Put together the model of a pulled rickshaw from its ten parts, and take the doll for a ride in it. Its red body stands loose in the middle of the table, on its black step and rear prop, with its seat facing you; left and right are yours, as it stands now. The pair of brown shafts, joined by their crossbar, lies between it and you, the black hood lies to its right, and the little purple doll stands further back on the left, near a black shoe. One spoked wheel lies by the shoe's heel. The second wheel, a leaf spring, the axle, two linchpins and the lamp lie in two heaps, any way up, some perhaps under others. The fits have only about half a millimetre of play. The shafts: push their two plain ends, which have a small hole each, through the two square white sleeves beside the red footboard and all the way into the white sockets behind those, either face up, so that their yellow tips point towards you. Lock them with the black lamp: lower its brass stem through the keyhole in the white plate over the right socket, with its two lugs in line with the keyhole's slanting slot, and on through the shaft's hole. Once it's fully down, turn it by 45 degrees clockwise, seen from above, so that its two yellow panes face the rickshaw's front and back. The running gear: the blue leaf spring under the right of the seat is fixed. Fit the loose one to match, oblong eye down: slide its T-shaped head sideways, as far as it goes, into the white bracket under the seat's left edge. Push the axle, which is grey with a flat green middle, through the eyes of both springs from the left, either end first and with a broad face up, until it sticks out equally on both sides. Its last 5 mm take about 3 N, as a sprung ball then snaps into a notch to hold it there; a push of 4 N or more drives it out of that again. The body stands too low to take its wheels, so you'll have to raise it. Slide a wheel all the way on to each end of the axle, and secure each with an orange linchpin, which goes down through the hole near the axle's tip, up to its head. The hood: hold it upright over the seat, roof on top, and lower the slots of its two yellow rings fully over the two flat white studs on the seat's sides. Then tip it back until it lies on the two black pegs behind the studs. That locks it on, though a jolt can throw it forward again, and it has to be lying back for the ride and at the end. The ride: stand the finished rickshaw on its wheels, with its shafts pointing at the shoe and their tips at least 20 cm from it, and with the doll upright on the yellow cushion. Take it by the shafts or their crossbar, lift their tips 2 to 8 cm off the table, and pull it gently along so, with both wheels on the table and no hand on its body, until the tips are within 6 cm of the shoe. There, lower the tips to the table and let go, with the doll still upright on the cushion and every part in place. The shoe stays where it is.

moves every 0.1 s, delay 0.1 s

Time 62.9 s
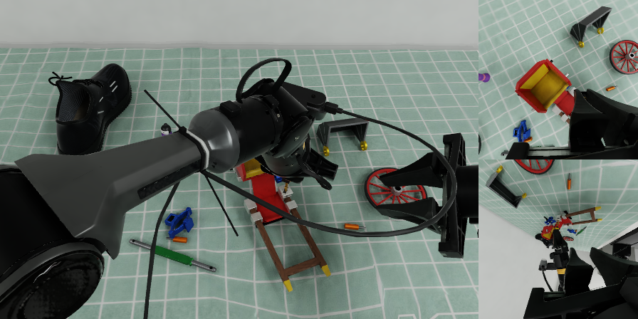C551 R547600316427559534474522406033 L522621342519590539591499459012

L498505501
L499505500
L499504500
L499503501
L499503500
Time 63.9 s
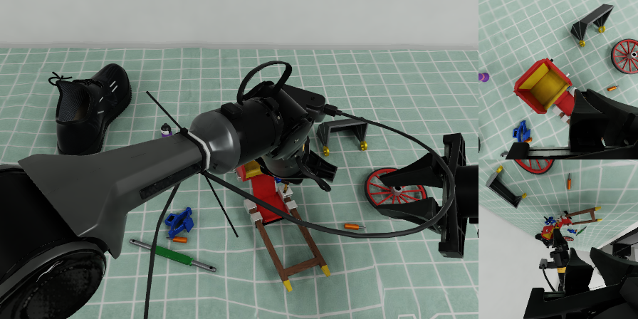C551 R547600316427559534474522406033 L522622342518590539591499459012

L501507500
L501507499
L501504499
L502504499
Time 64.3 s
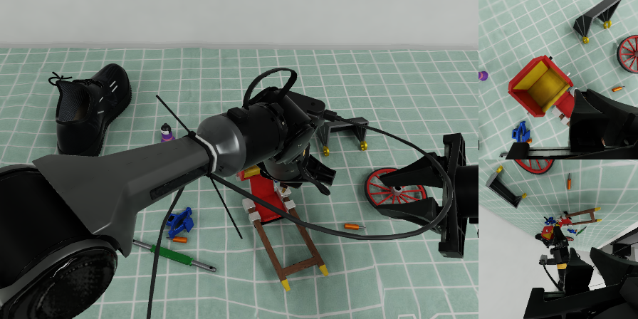C551 R547600316427559534474522406033 L522625342516591538592501460012

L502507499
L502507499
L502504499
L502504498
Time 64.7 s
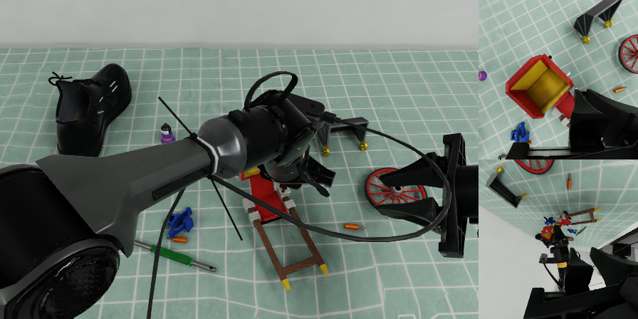C551 R547600316427559534474522406033 L522625343516591538592501460012

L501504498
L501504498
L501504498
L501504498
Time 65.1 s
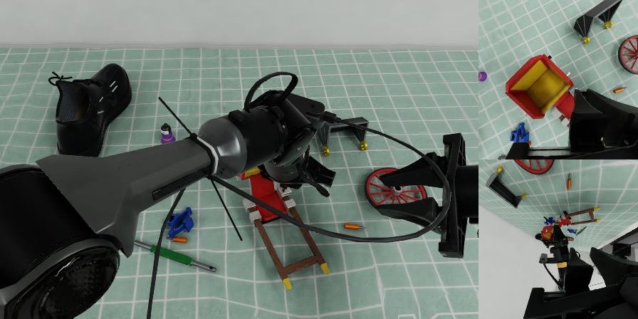C551 R547600316427559534474522406033 L522625343516591539592501460012

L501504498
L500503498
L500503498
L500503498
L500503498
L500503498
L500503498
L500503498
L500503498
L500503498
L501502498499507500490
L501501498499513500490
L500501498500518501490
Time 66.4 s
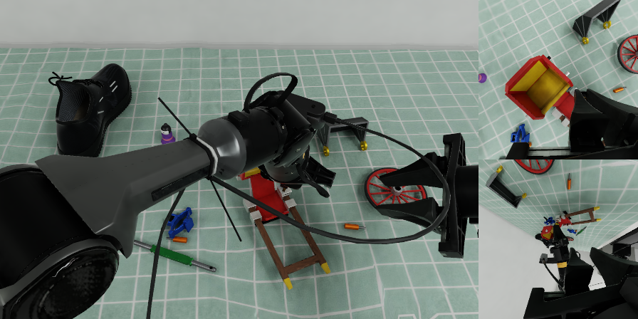C551 R547600316427559534474522406033 L522625343517591539590501457012

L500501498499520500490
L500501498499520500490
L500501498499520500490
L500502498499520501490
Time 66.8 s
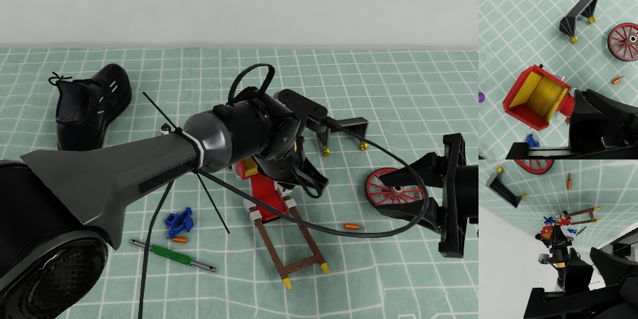C551 R547600316427559534474522406033 L522625343525591534579502438012

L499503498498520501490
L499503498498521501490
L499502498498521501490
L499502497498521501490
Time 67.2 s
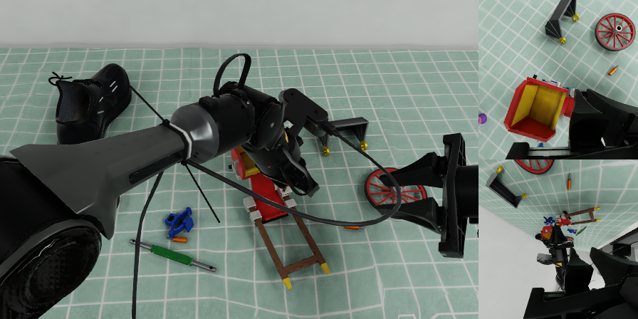C551 R547600316427559534474522406033 L523625342532591528563502422012

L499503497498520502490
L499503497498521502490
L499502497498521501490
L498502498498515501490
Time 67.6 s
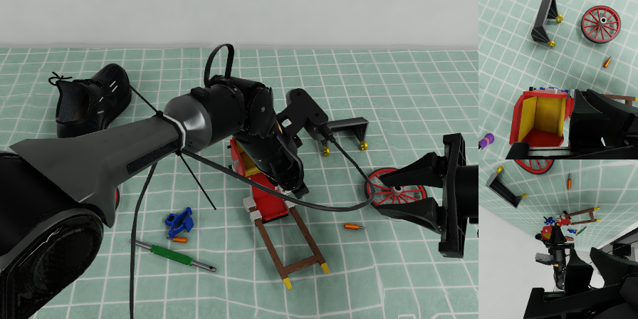C551 R547600316427559534474522406033 L523625342537591520544502410012

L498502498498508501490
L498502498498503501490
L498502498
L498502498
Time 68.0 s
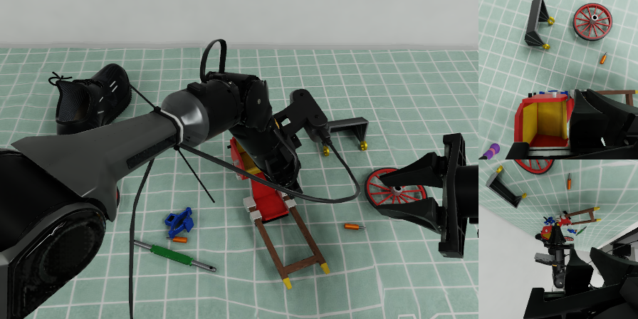C551 R547600316427559534474522406033 L523625342538591517536502407012

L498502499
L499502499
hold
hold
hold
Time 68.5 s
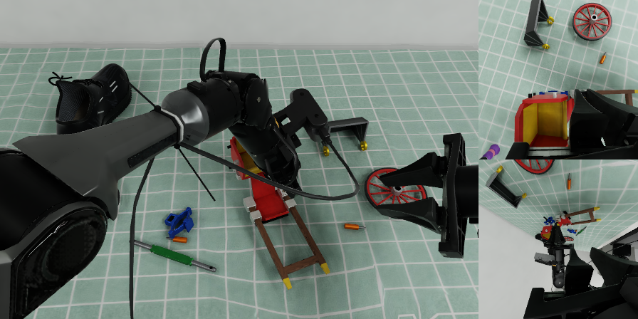C551 R547600316427559534474522406033 L523625342538591516536501407012

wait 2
L499499500
L499497500
L499497500500500500514
L499497500500500500511
L499497500500500500508
L501491502
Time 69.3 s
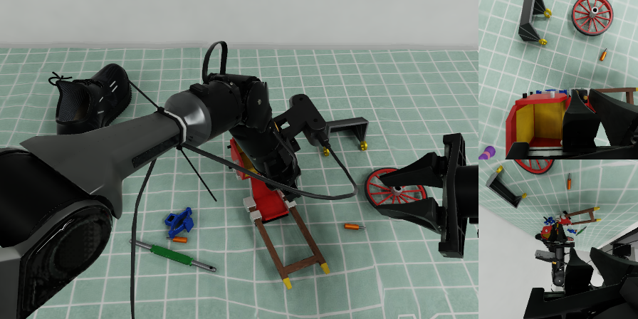C551 R547600316427559534474522406033 L522629341536592512535498406023

L503485505505500497500
L503484505505500497500
L497473503504499497500
L491462501504498498500
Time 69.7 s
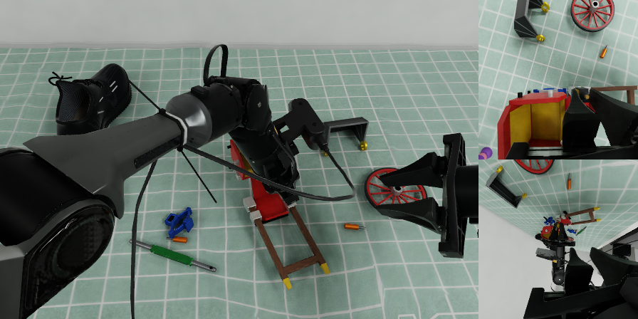C551 R547600316427559534474522406033 L522628340536593512535498406023

L483462496500492498500
L476468491496486499500
R498505501502494494500 L473478489493481499500
R497509502504489489500 L472485488492479500500
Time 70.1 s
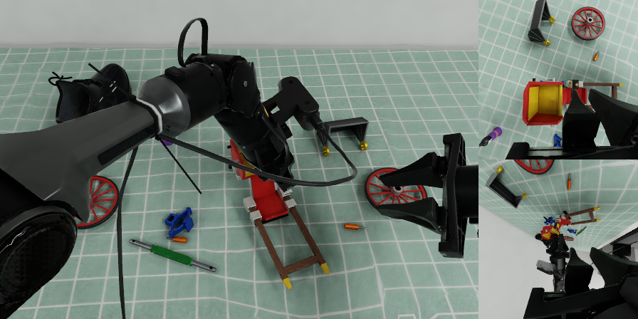C551 R547600316427559534474522406033 L519619339538592514540498408023

R496512503507485485507 L474489489492477500506
R495513503508483483507 L475491490492477500506
R496513505510483483508 L477494491493477499505
R497512507510483483505 L478496493493477499500
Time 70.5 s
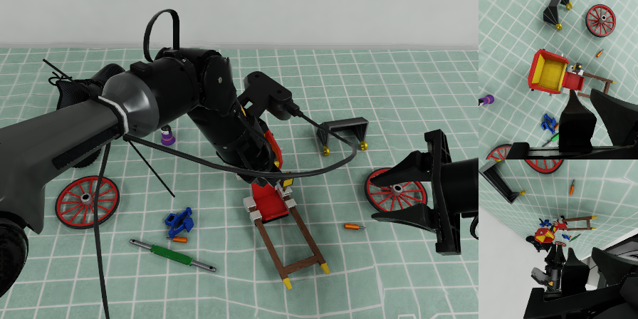C551 R546603317431567527490528404040 L510615336534593515561490421028

R497511509511483483506 L480498496493477499500
R497510510511483483500 L481499499493477499500
R496510511512483484506 L483501501493477500500
R496509512512483484500 L483502501493477500500
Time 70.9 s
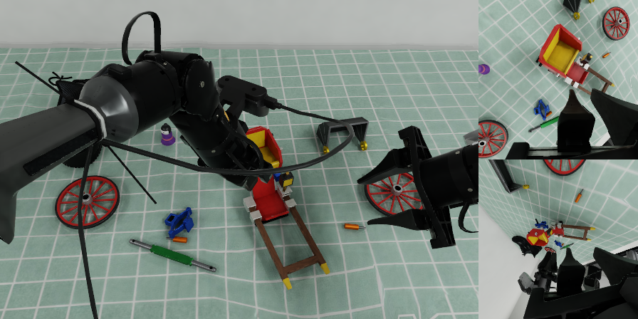C551 R544607319440578520517536408049 L503615333530594514580483443030

R496508513513483485506 L484504501493477500500
R496507514513482485500 L483505501493477501500
R495506515513482485506 L484505502493477501500
R494505516513482485500 L483505502494477501500
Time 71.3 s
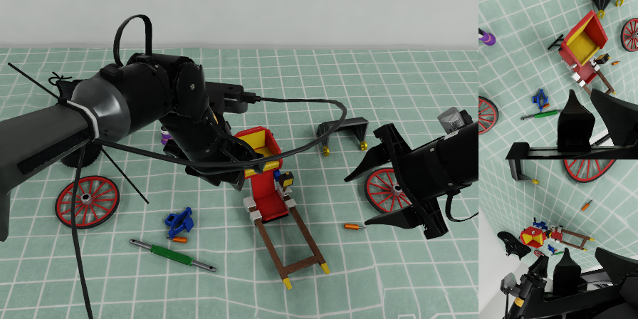C551 R543610322450585518540541418056 L498617334526596513592479466030

R493504516514482486506 L483506501494476501500
R492503517514482486500 L483506500494476501500
R490502518515482486506 L484505501494476500500
R489501519515481486500 L484504502494477500500
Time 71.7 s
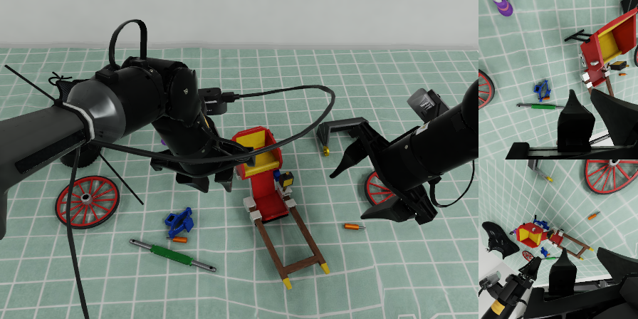C551 R541612325458589518559542431062 L494620334523597512597479489030

R488500519515481487506 L484504501494477501500
R487500519515481488500 L483505500494477501500
R486499519515481488506 L483506500494476501500
R485497519516481488500 L483507499495476501500
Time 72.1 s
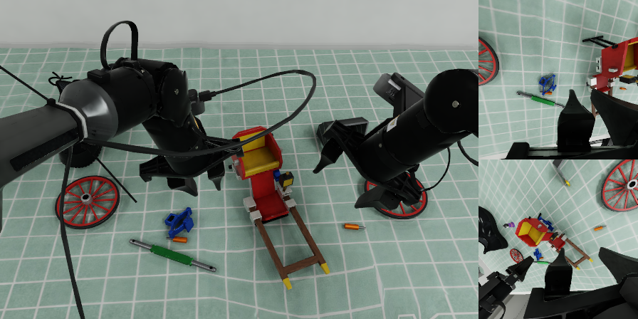C551 R538614331468592523579539452071 L489622334519598511596479519030

R483496520516481488505 L483506499495476502500
R481495520516481488500 L483506499495477502500
R479494520516481489506 L483505500496477502500
R478493519516480489505 L483505500495476502500
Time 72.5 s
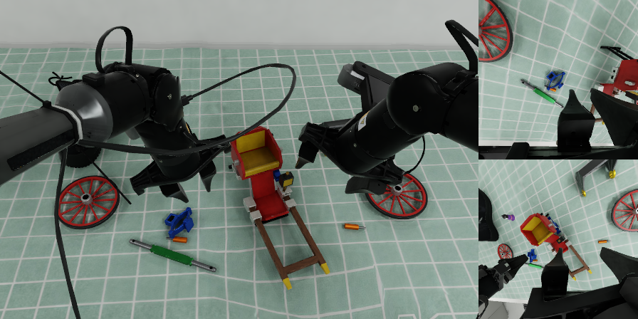C551 R534614335475593528590533471076 L485624334516598509589482541030

R476492518517480489506 L483506499495476502500
R474491518517480489500 L483506498495476502500
R472490517517481490506 L483507497495476502500
R471489517517481490500 L483507497495476502500
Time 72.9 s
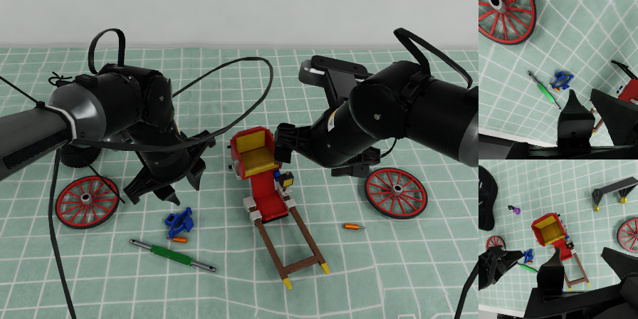C551 R527613341481590538597522497085 L480625334512599508573485566030

R471488515517481491506 L484507498496478502500
R473488513515483492500 L485506498496480502500
R476488510513485494500 L487505497497484503500
R479489508511488495500 L489505498497487502500
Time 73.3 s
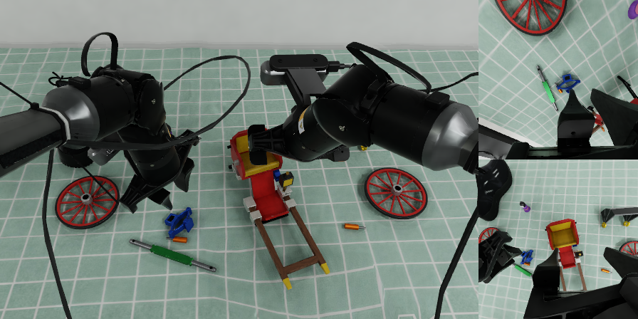C551 R519612345483587547598511517091 L476627333509599507556489582030

R482490506510490497500 L491504498497489502500
R483491505509491497500 L492504498498491502500
R484491505508492498500 L492504497498492502500
R484491505507492498500 L493504498498493502500
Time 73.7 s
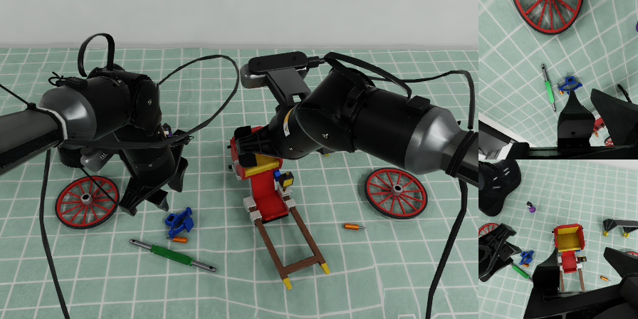C551 R516611346483584551597504526092 L474628333508600506546491588030

R485490505507492499500 L493503498498493502500
R486491504507492499500 L493503499498494502500
R488492503506494500500 L494503498499496502500
R490493502505495500500 L496503498499498502500
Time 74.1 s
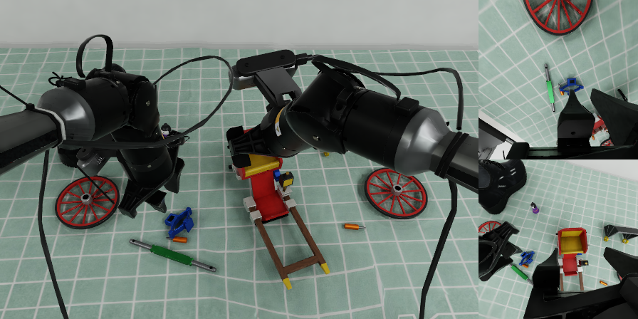C551 R513610347482583553595500531092 L472628333507600505540492591030

R492493501504496501500 L496503499
R493493501503497501500 L497502500
R493493501503497501500 L497501500
R493493501503497501500 L498501500
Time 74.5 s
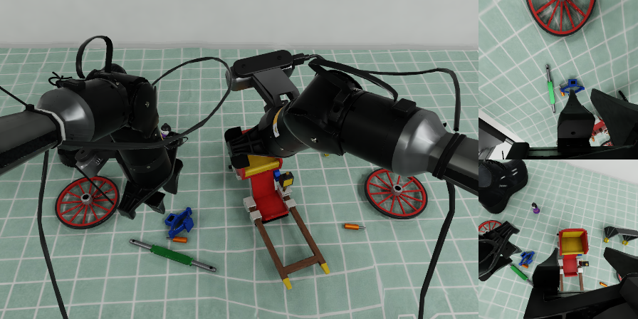C551 R513610347482582554595500532092 L472628333506600505539493592030

R494494501503497501500 L499501499
R496495501502498501500 L499501499
R498497500
R499498500
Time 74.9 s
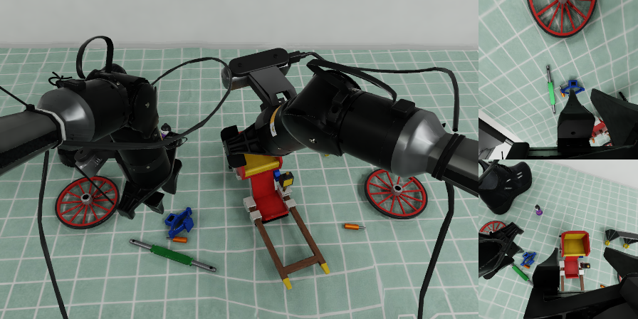C551 R511609348480581555594500534092 L471629333505600505539493592030

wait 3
R498507507 L501512500
R497513514500500501500 L502522500500500499500
R496515514 L502522501
R498518514500500501500 L503520503
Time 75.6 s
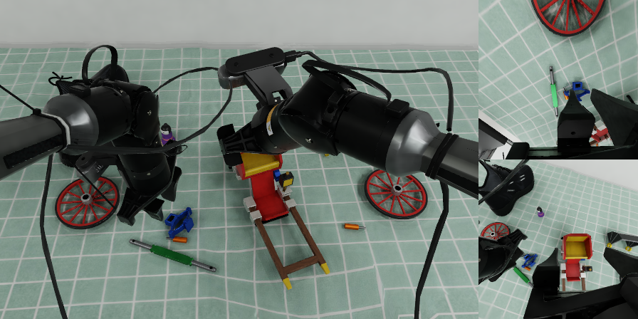C551 R509609349479580556594500535092 L471632331504600503539496592030

R499517512 L503517504
R499515511 L503516504
R500515510 L503514503
R501511507 L503508503
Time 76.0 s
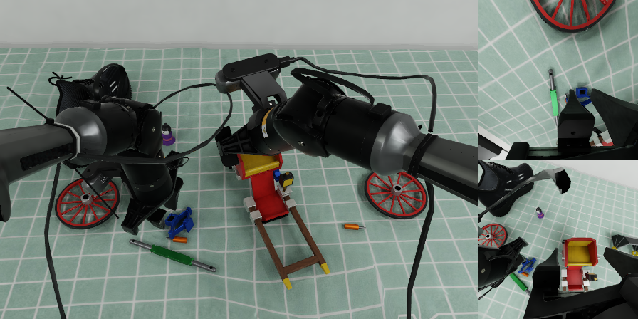C551 R508614353478580556593500536092 L471639331504600503539496592030

R502509506 L504506503
R502509506 L504506504
R501510507 L504508504
R501511508 L504509503
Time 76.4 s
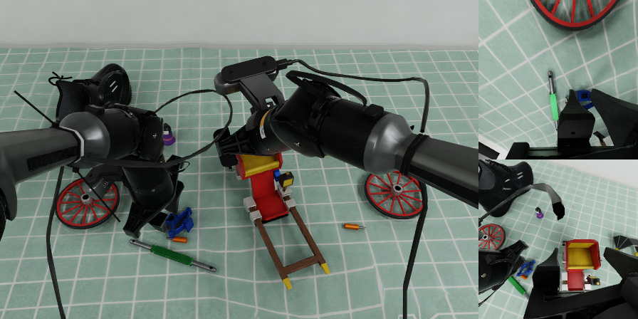C551 R507616354478579556593501536092 L471641331504600503539496592030

R501511507 L504508503501500498500
R502509505 L503507502
R503507504 L503507502
R503505503 L503507501
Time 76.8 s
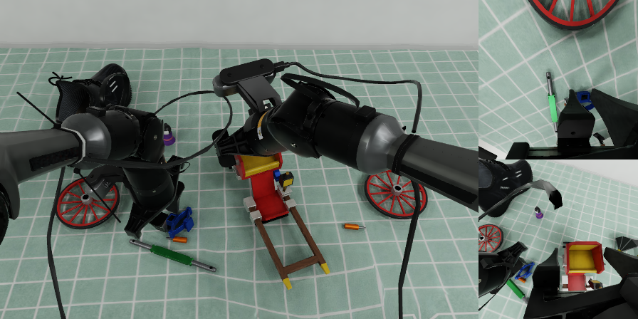C551 R507618355478580556593500536092 L471642332505600504539495592030

R503505503 L503507501
R503505503 L503507501
R503505502 L503507501
R503504502 L502505500
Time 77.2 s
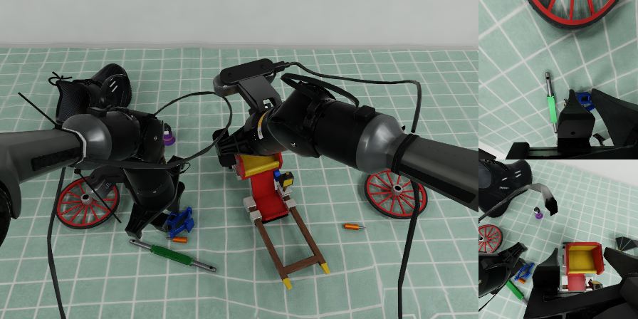C551 R507618356478580556593500536092 L471643332505600504538495592030

R501502501 L502499501
L502499501
L502499501
L502499501
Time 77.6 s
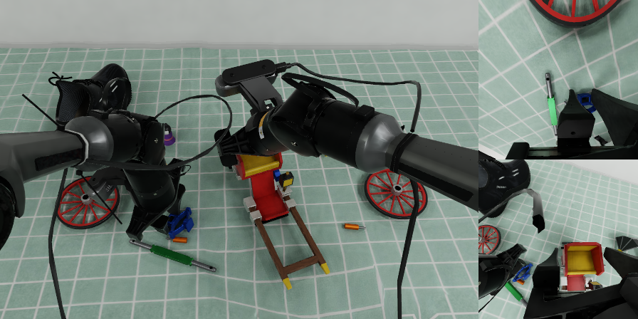C551 R508619356478580556594501535092 L471644332505600503538495592030

L502499501
L502499501
L502499501
L502499501
L502499501
L502499501
R501500498 L503499501
R501500498 L504498500
R500500498 L504498500
R500500498 L504498500
R501500498500500500460 L504498500501500499470
R500500498500500500460 L504498500501500499470
R500500498500500500460 L503498500501500499480
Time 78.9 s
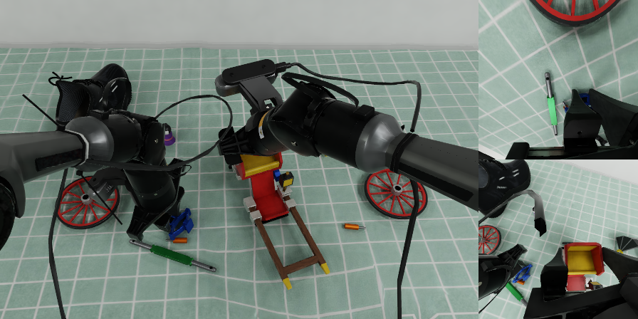C551 R508619356478580556594501535075 L471644332505600503539495592021

R500500498500500500460 L502499500501500499480
R500500498500500500460 L502499500500500500480
R500501498500500500460
hold
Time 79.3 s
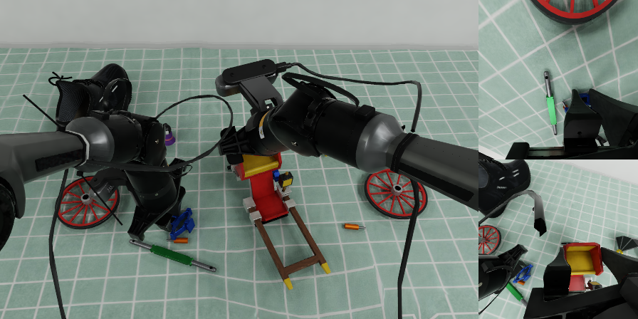C551 R508619356478580556594501535072 L472644332506600504539494592021

hold
hold
hold
hold
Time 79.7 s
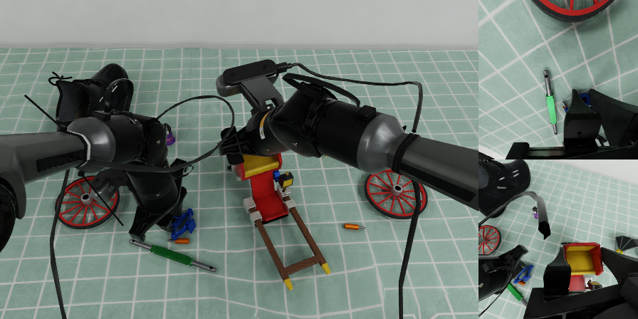C551 R508619356478580556594501535072 L472644332506600504539494592021

hold
hold
L499499502
L499499502
L499499502
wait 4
L499492500
L500484499
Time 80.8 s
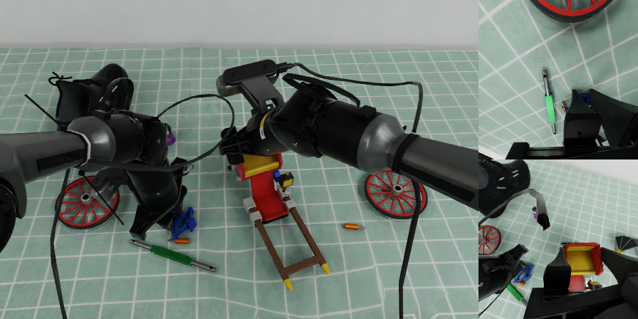C551 R508619356478580556594501535072 L473643332506600504539494592021

L500478499
L499474499
L499479500
L499487499
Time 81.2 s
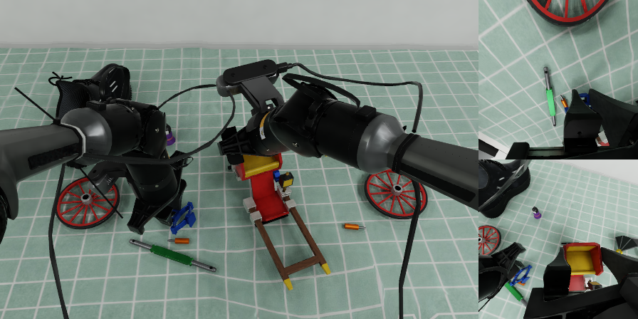C551 R508619356478580556594501535072 L473639332506600503539495592021

L499493499
L499494499
L499494500
L500495500
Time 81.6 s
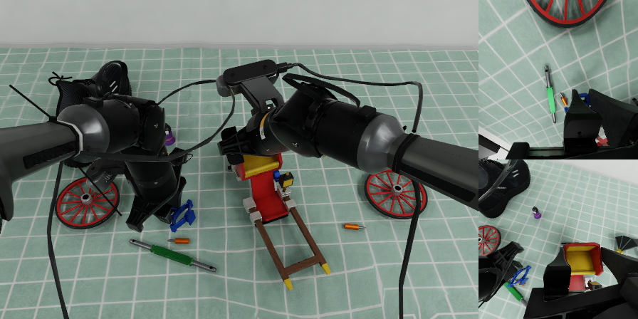C551 R508619356478580556594501535072 L473637332506600503539495592021

L500496500
L500497500
hold
hold
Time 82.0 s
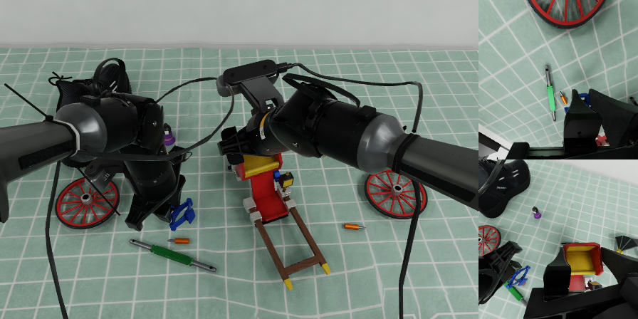C551 R508619356478580556594501535072 L473636332506600504538494592021

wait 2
R502489499499500501490
R503478499
R508472494496500507490
R513467492494502513490
R515461493496503518490 L510492503503495493490
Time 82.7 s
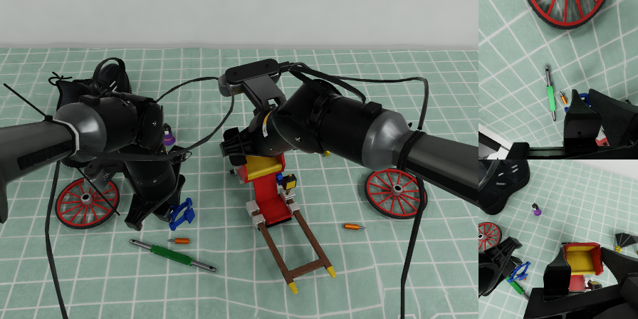C551 R509618354477582552594504535072 L473636332506600504539494592021

R515458494498503521490 L521483505505491487490
R513456496500503522490 L529475507506487482490
R511453498502504523490 L533472507506485480490
R511451500504505523490 L532470508505485480490
